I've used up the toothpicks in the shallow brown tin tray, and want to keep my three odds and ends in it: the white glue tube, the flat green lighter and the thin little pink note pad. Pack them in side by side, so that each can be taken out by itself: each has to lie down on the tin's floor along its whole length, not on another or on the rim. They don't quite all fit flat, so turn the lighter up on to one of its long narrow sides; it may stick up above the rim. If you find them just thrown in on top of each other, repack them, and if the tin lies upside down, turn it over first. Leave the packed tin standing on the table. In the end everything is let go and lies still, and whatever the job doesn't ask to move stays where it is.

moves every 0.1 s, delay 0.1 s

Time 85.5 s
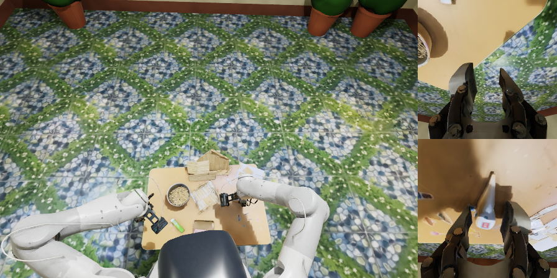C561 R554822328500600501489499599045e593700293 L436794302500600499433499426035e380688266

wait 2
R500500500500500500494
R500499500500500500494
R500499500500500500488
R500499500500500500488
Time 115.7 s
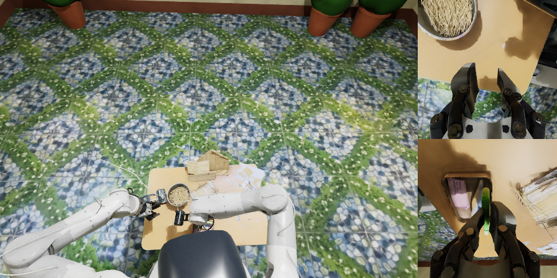C561 R500812299500600500510500600006e569711300 L450794308547588505530489405029e374699254

R500506499
R499506498
R499507498499499500500
R499506499
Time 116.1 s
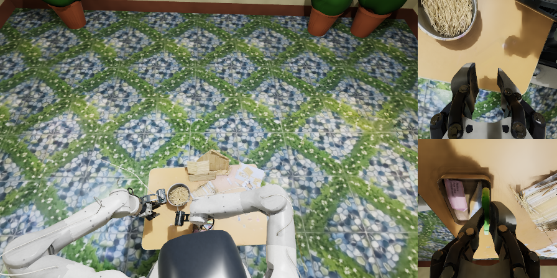C561 R500815299500600500508500600006e568712300 L450794308547588505530489405029e374699254

R500506499
R499506499
R500506498
R499506498
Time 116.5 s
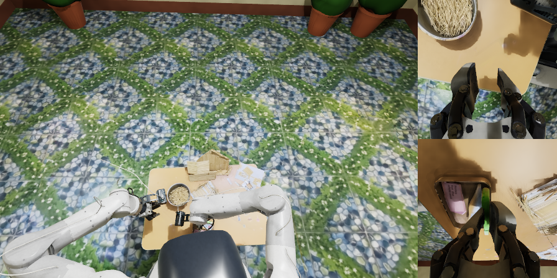C561 R500817299500600500508500600006e568713300 L450794308547588505530489405029e374699254

R499505498
R499504498
R500503499
R500504499
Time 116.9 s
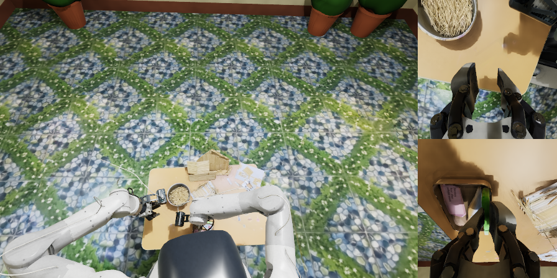C561 R500818299500600500508500600006e567714300 L450794308547588505530489405029e374699254

R499504499
R499504498
R499504498
R500500500
